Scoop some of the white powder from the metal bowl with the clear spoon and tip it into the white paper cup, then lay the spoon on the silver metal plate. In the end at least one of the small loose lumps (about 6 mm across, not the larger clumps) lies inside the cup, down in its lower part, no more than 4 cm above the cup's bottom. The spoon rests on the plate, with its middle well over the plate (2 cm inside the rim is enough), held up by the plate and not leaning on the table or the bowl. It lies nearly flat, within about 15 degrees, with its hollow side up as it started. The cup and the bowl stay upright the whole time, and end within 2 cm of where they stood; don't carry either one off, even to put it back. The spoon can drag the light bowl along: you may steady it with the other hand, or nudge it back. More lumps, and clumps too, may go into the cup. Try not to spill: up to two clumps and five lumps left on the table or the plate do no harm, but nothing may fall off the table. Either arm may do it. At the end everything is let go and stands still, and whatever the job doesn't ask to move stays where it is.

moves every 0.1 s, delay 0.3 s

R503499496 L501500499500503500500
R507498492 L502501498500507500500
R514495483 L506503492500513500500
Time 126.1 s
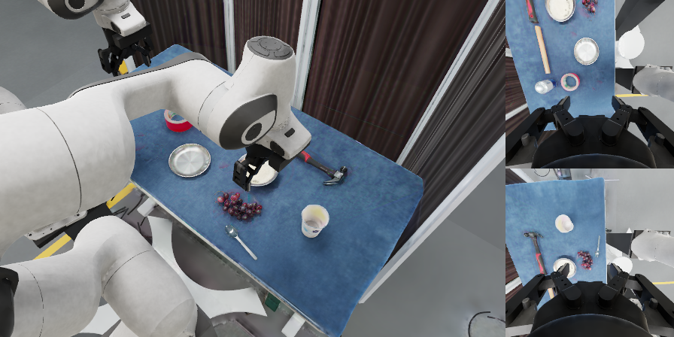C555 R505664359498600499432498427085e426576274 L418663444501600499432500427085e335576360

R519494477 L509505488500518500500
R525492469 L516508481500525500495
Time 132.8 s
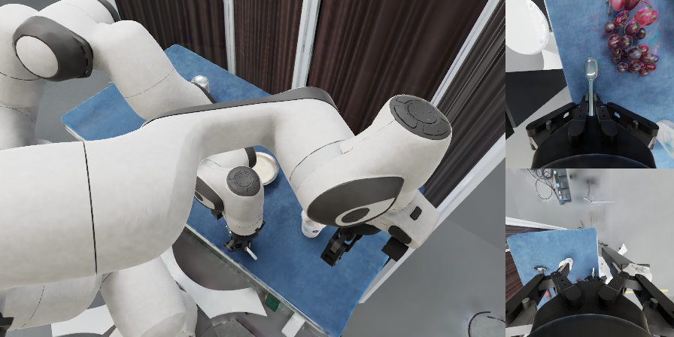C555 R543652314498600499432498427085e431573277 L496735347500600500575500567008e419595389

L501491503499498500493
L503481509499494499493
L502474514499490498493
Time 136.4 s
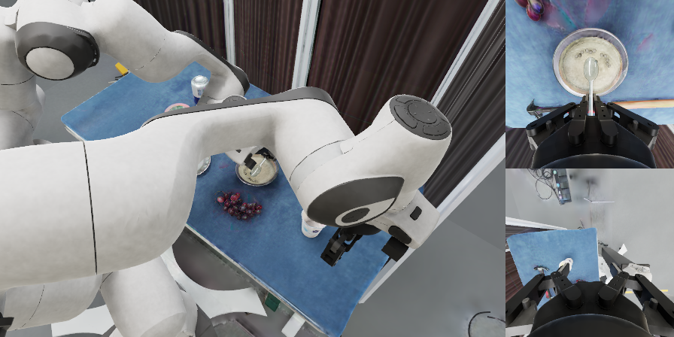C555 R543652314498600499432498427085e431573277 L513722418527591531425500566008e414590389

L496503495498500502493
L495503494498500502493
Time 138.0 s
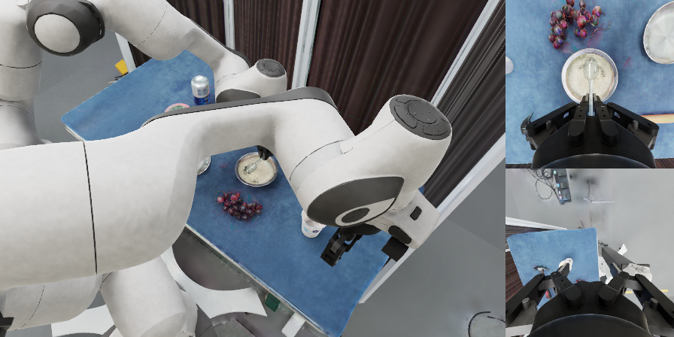C555 R543652314498600499432498427085e431573277 L510719416497600497425500566008e413591405

L501501499
hold
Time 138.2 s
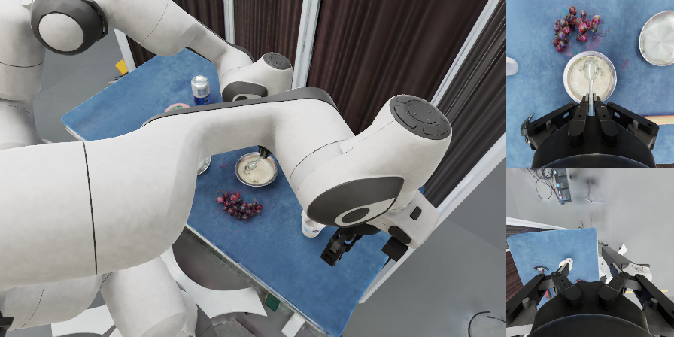C555 R543652314498600499432498427085e431573277 L510718416493600493424500566008e413592406

hold
hold
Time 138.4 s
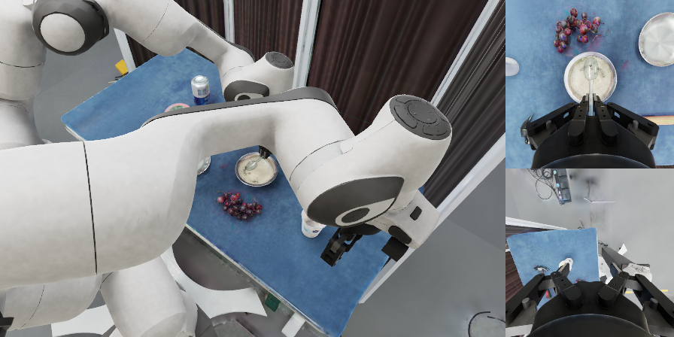C555 R543652314498600499432498427085e431573277 L510717415493599492424500566008e414593406

hold
L507499495501501499493
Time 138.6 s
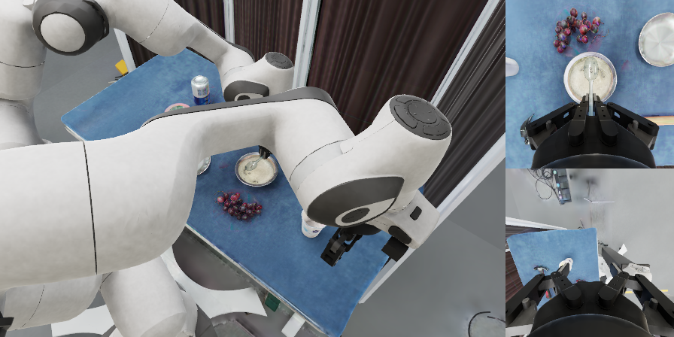C555 R543652314498600499432498427085e431573277 L510718415493599492424500566008e414593406

L512497491
L524494481503500498493
L533493475504499497493
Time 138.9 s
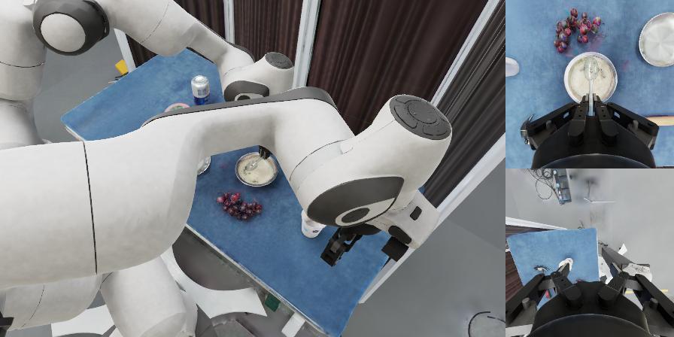C555 R543652314498600499432498427085e431573277 L510718415493599492425500566008e414593406

L541491470505500496493
L543491469505500497493
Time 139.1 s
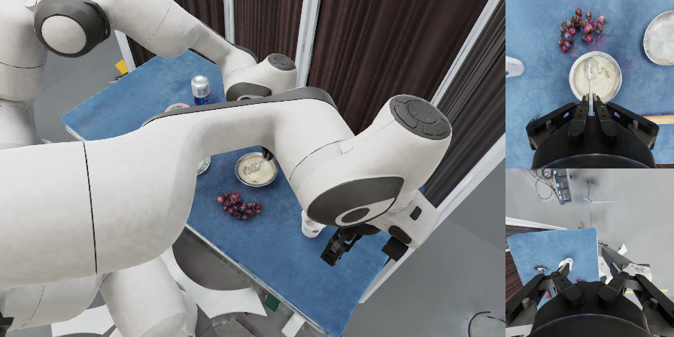C555 R543652314498600499432498427085e431573277 L514717412494600493425501566008e415594405

L544490470506500497493
L545490469506500497493
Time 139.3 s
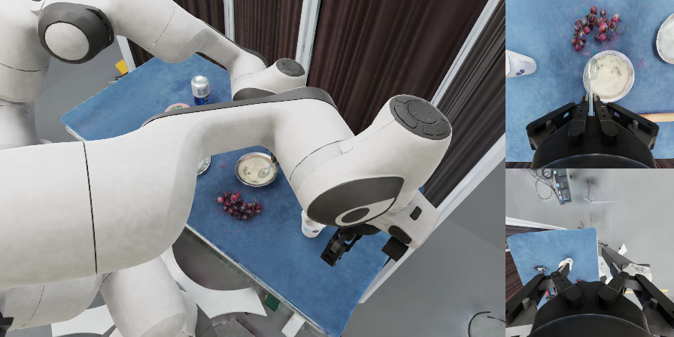C555 R543652314498600499432498427085e431573277 L521715406498600496425501566008e418596403

L544490468506499496493
L544490470505499496493
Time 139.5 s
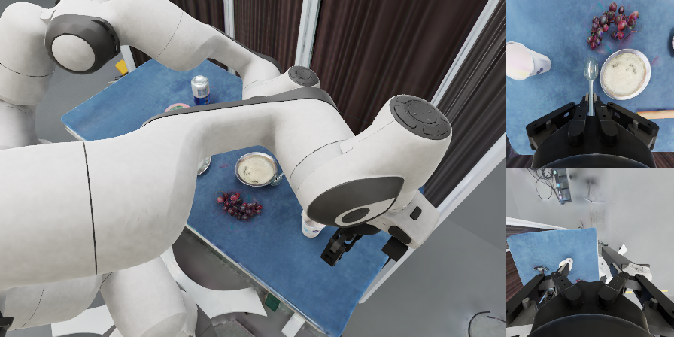C555 R543652314498600499432498427085e431573277 L531713399500600499425501566008e422599399

L540489473507500495493
L537489474509500494493
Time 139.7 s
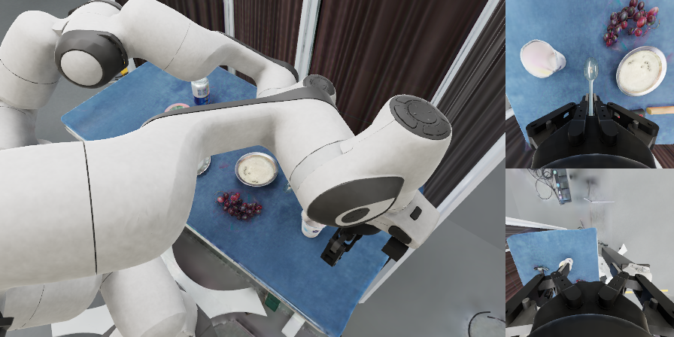C555 R543652314498600499432498427085e431573277 L540711392503600503425501566008e426604395

L523489479514499489493
L512489485517499486493
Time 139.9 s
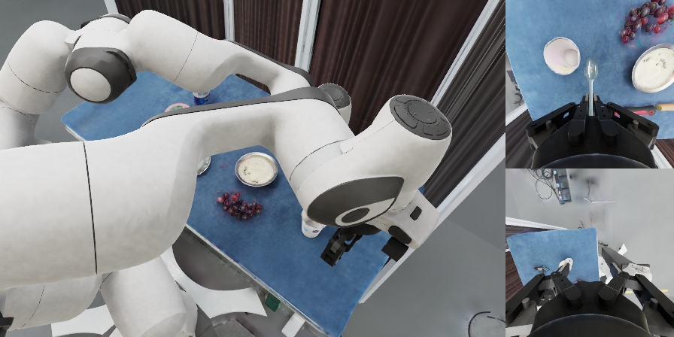C555 R543652314498600499432498427085e431573277 L549709385507600506425501566008e430610391

L498489491521500482493
L492488494523500480493
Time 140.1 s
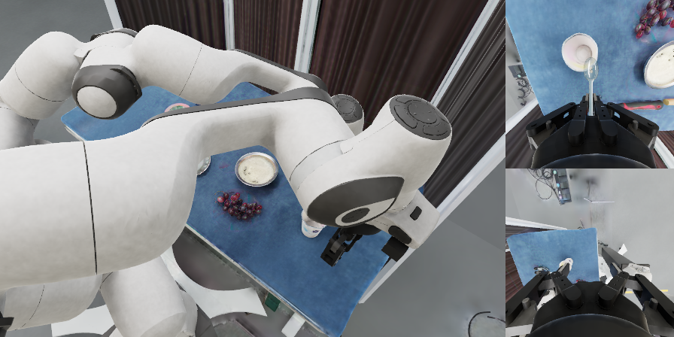C555 R543652314498600499432498427085e431573277 L556706380513598514425500566008e432613386

L488491491522500480493
L489492491520500482493
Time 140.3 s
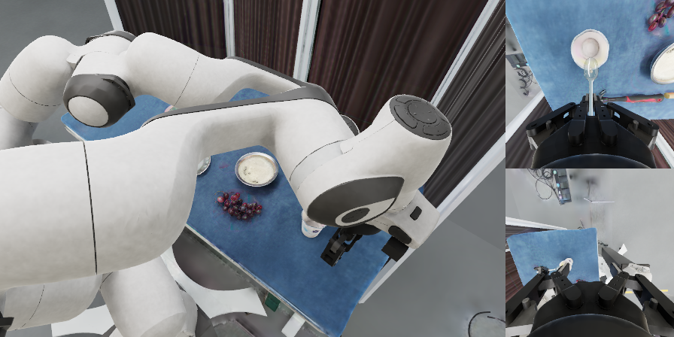C555 R543652314498600499432498427085e431573277 L558704377523594527425500566008e431611380

L493493495516499486493
L495494497512499489493
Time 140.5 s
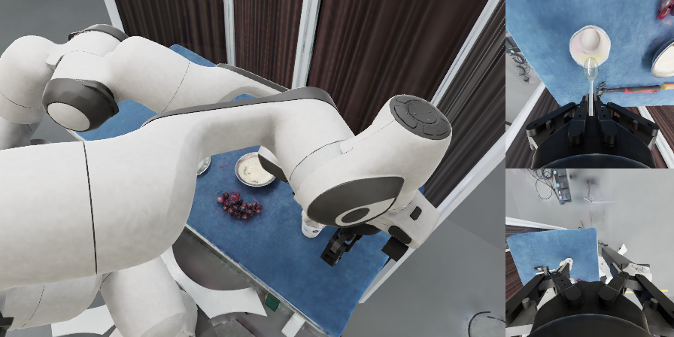C555 R543652314498600499432498427085e431573277 L557702376533586538425500566008e428606375

L497496500507500493493
L498497500504500495493
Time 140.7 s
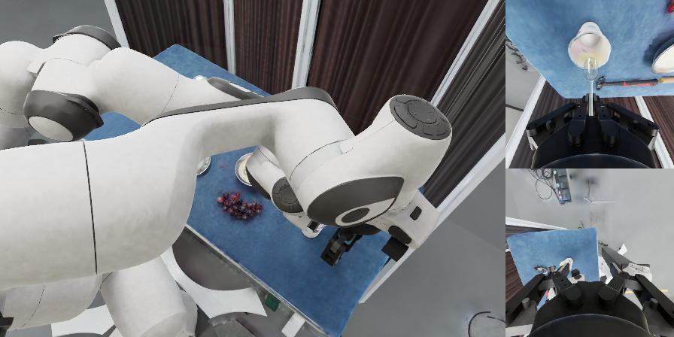C555 R543652314498600499432498427085e431573277 L554700373545573552425499566008e424604366

L501499503499500500493
L503499504496500504493
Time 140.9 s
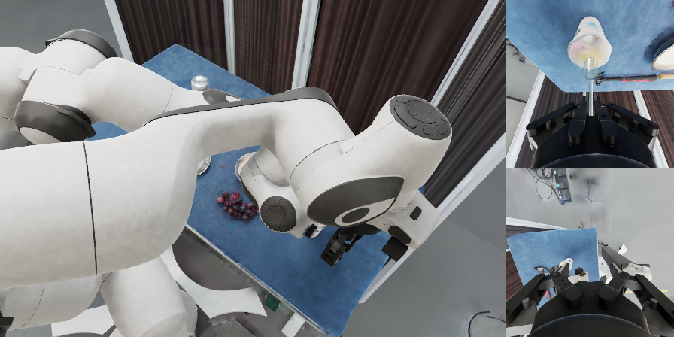C555 R543652314498600499432498427085e431573277 L553699372550565557425499566008e422603363

L507501508488500511493
L510502511483500515493
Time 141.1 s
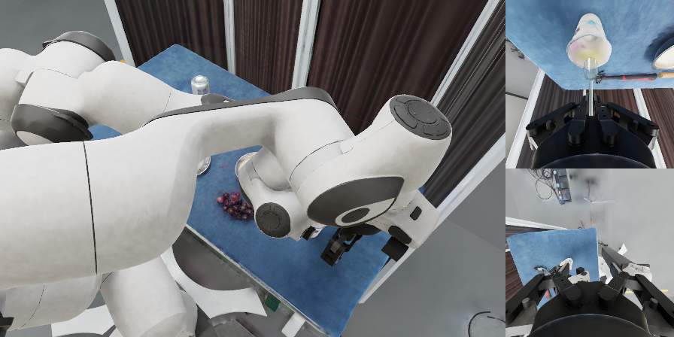C555 R543652314498600499432498427085e431573277 L553699372551563558425500566008e422603362

L513504514478501519493
L513507513478501520493
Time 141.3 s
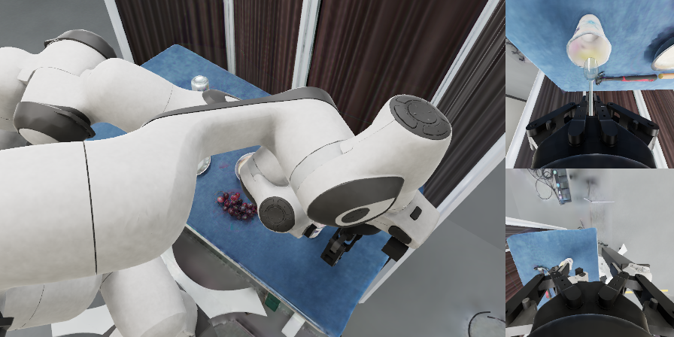C555 R543652314498600499432498427085e431573277 L554700373548568555425500566008e423603364

L512510508478500519493
L512509506481500518493
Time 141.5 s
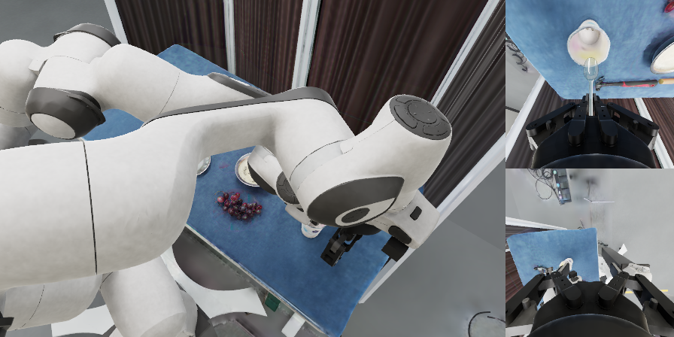C555 R543652314498600499432498427085e431573277 L556700376539580545425500566008e425604371

L508506503486501513493
L507502501491501508493
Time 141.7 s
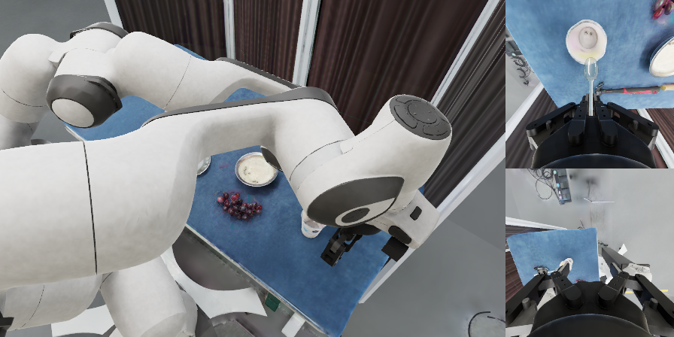C555 R543652314498600499432498427085e431573277 L557702379530589534425500566008e428607377

L502500498497500503493
L500499498
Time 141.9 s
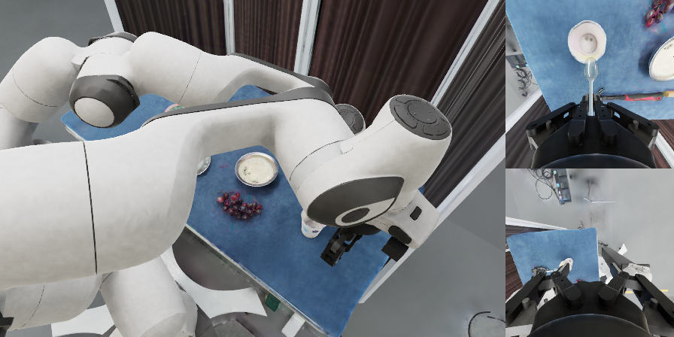C555 R543652314498600499432498427085e431573277 L560704381516597518425500566008e433616383

hold
hold
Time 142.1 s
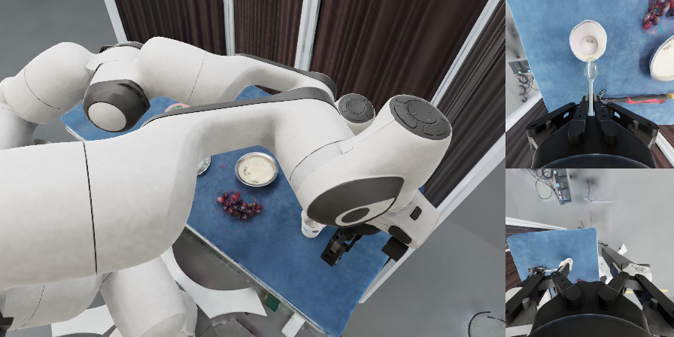C555 R543652314498600499432498427085e431573277 L561705382512598513425500566008e436621385

hold
hold
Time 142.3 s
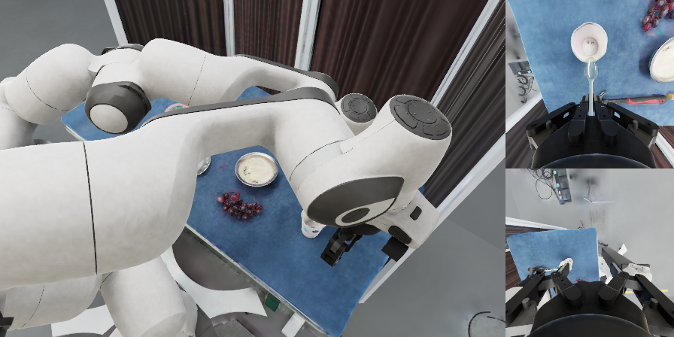C555 R543652314498600499432498427085e431573277 L561705381511599513425500566008e436621385

L494499502
L488499505
L475499511
L466500516
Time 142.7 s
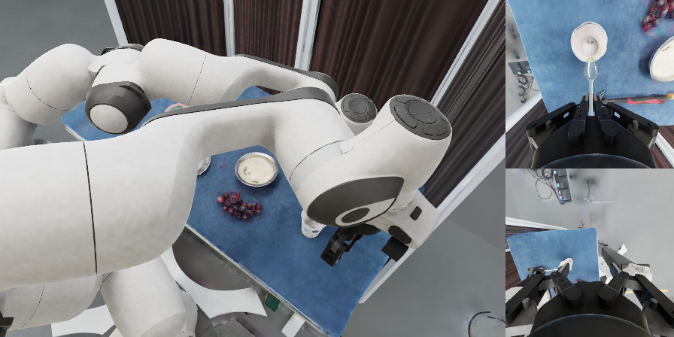C555 R543652314498600499432498427085e431573277 L561705381511599513425500566008e436621385

L455501519499500500493
L450501520
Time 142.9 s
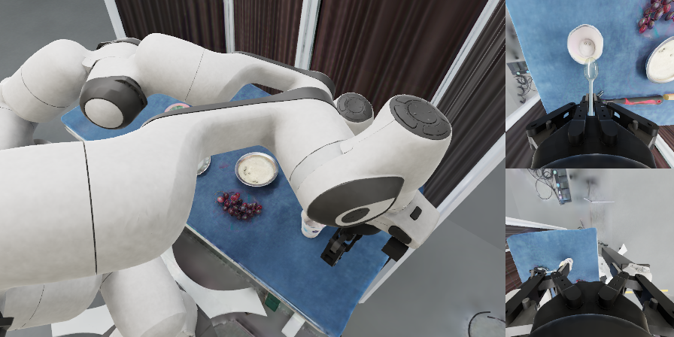C555 R543652314498600499432498427085e431573277 L558704383511598513425500566008e434616386

L448502521
L448502521499501500493
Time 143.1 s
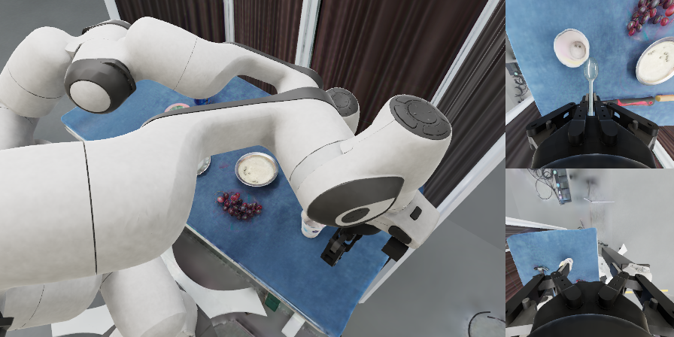C555 R543652314498600499432498427085e431573277 L550704387511599513424499566008e429607388

L449503520
L449503520498500500493
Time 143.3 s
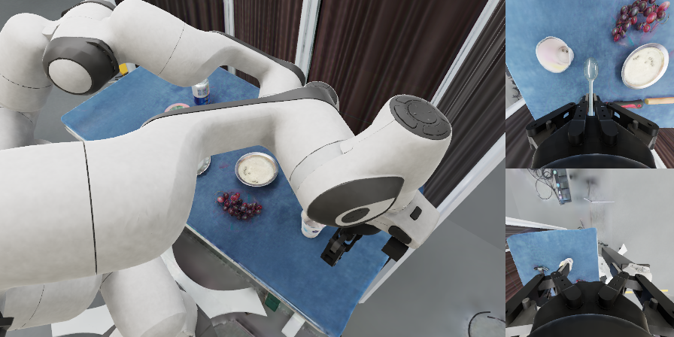C555 R543652314498600499432498427085e431573277 L539704391510599513424499565008e423599390

L449504520
L450504521
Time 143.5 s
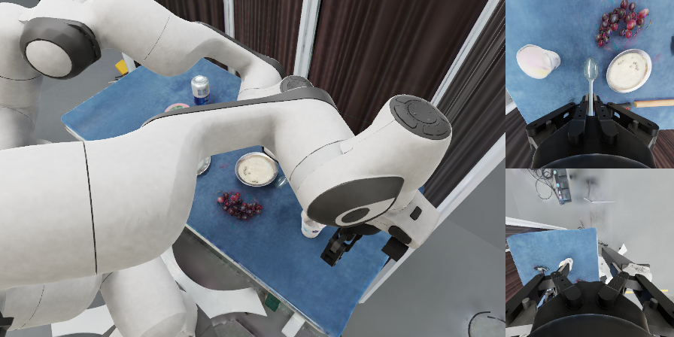C555 R543652314498600499432498427085e431573277 L529705396510599513425499566008e416591392

L450505520499501500493
L451506520
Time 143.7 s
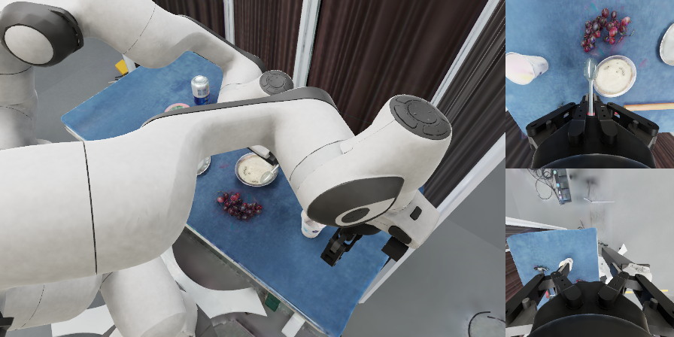C555 R543652314498600499432498427085e431573277 L518706401510599512424500565008e409586393

L451507521
L451508520
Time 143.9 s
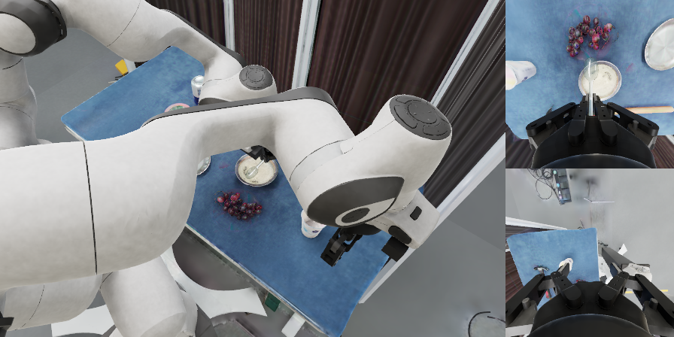C555 R543652314498600499432498427085e431573277 L508707405510599512424500565008e403582394

L451509520499500500493
L451510520
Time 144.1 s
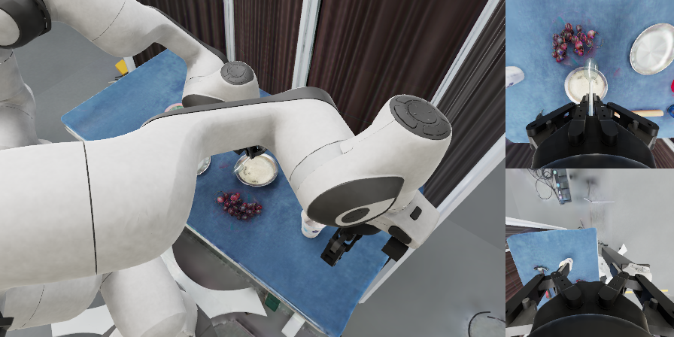C555 R543652314498600499432498427085e431573277 L497708410509599511425500566008e397578394

L453513521
L453516520499501500493
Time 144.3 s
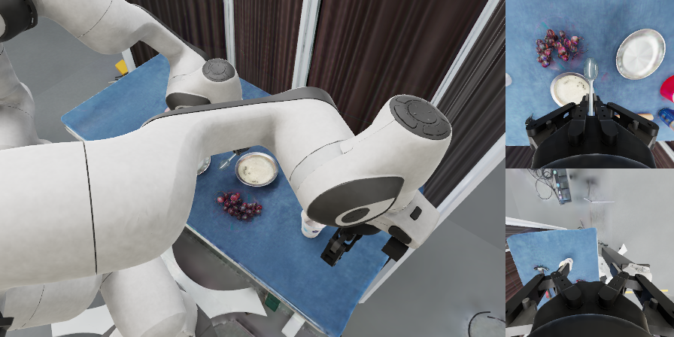C555 R543652314498600499432498427085e431573277 L487710414509599511425500566008e392576394

L457522519
L461525518
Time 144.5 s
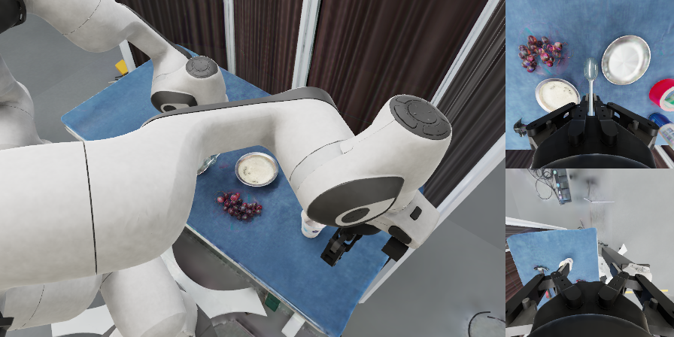C555 R543652314498600499432498427085e431573277 L476713418509599510424500565008e387574394

L471528512
L479529509
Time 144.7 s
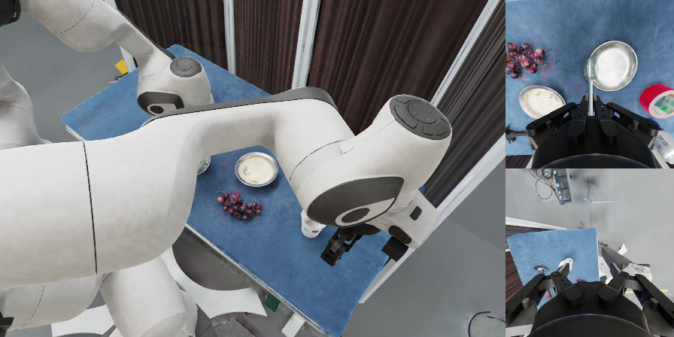C555 R543652314498600499432498427085e431573277 L466716423508599510425500566008e385573395

L492523506
L498517503
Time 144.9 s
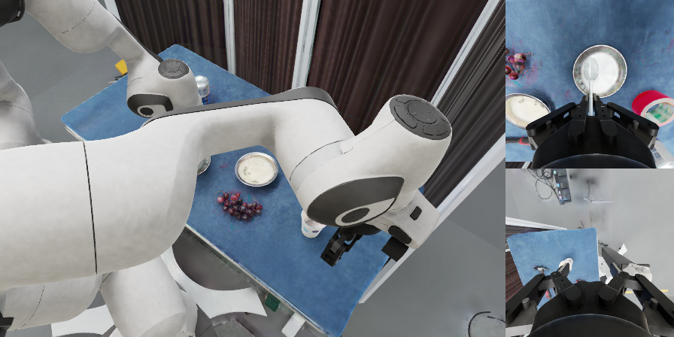C555 R543652314498600499432498427085e431573277 L458722426508599509425500566008e385573397

L502508500
L501504500
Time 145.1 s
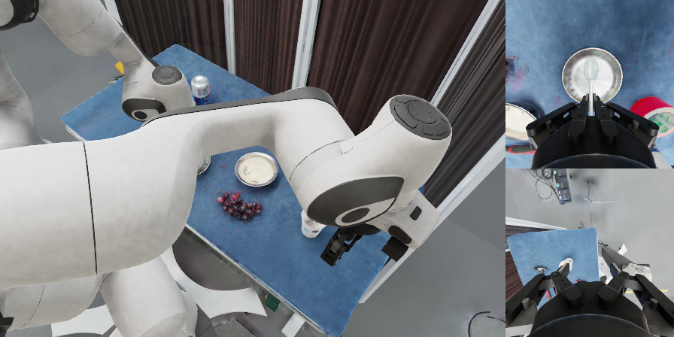C555 R543652314498600499432498427085e431573277 L454728427508599509425500566008e388575400

hold
hold
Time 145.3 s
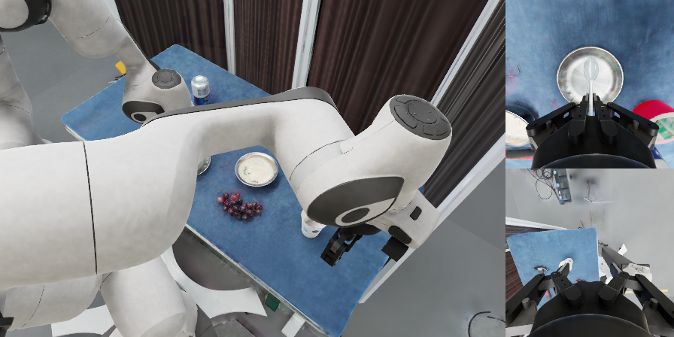C555 R543652314498600499432498427085e431573277 L454731428508599509425500566008e391577402

hold
hold
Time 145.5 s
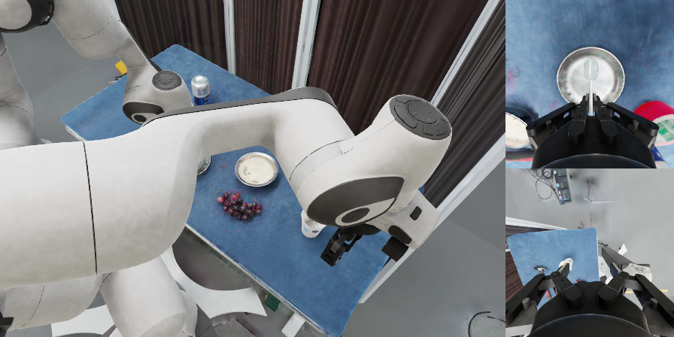C555 R543652314498600499432498427085e431573277 L454731428508599509425500566008e392577402

L501501500499500501515
L501500500500500501515
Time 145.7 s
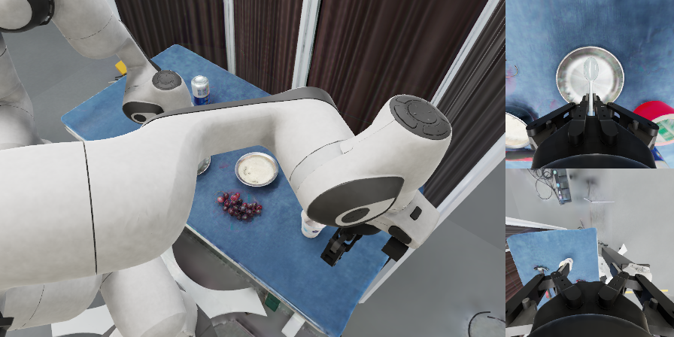C555 R543652314498600499432498427085e431573277 L454731428509599509425500566008e392577402

L501494500500500500527
L500488500500500500518
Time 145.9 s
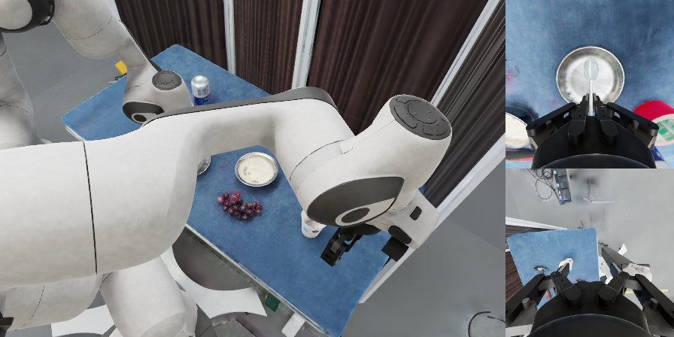C555 R543652314498600499432498427085e431573277 L454731428508599509425500566008e392577402

L498472500500500500517
L497460500500500501509
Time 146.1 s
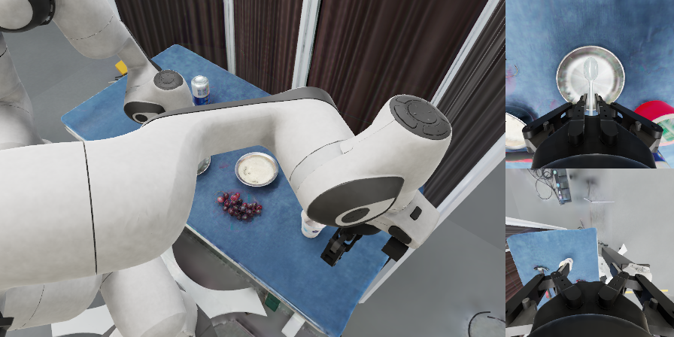C555 R543652314498600499432498427085e431573277 L454731428508599509425500566021e392577402

L498455499500500501508
L498460498
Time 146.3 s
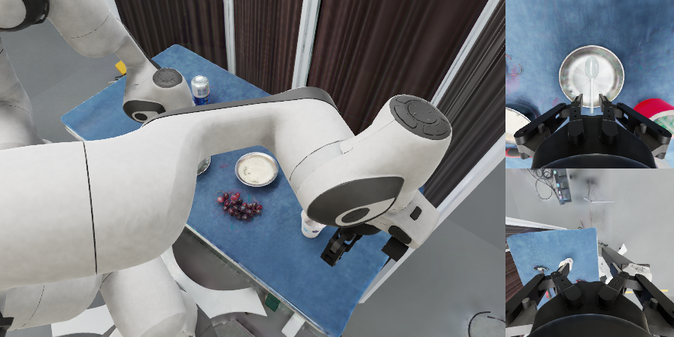C555 R543652314498600499432498427085e431573277 L455728428509599509425500566035e389575400

L499475499
L498485499
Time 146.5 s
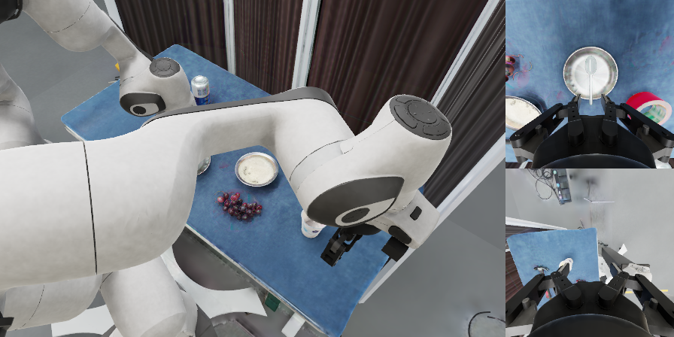C555 R543652314498600499432498427085e431573277 L455719428509599510425500566043e381572396

L499495498
L499498499
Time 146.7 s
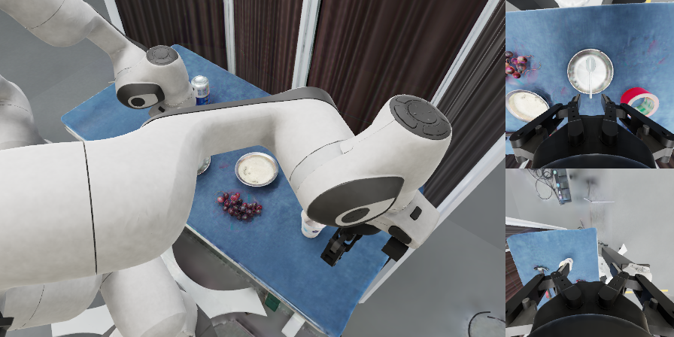C555 R543652314498600499432498427085e431573277 L455711428508599510425500566043e374570391

hold
hold
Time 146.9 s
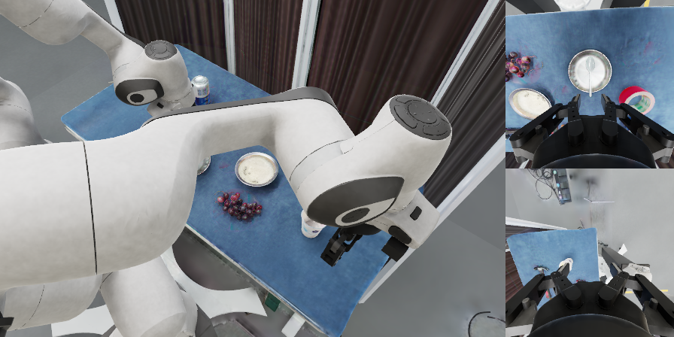C555 R543652314498600499432498427085e431573277 L454709428508599510425500566043e371569390

hold
hold
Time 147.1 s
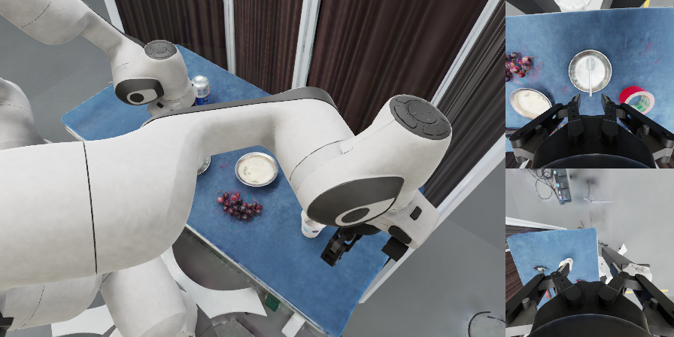C555 R543652314498600499432498427085e431573277 L454709428508599510425500566043e371569390

hold
hold
hold
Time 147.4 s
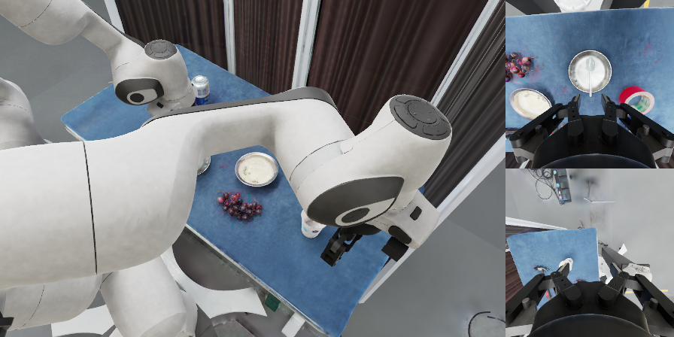C555 R543652314498600499432498427085e431573277 L454709428508599510425500566043e371569390

hold
hold
